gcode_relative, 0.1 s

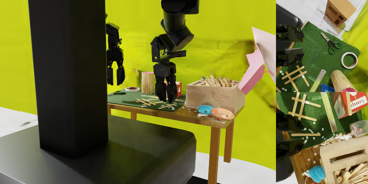R 250 -93 33, 15 -4 -99, -26 -96 0, 22. L 237 177 84, 12 7 -99, 50 -86 -1, 19. Camera -768 -576 310, 83 52 -21, 53 -85 0

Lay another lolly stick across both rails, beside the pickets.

T1 G91 G1 X0.6 Y3.7 Z-2.5 A0.5 B0.1 C-0.3 S21.6
T2 G91 G1 X0.1 Y0.4 Z-0.2 A0.0 B0.0 C0.0 S19.3
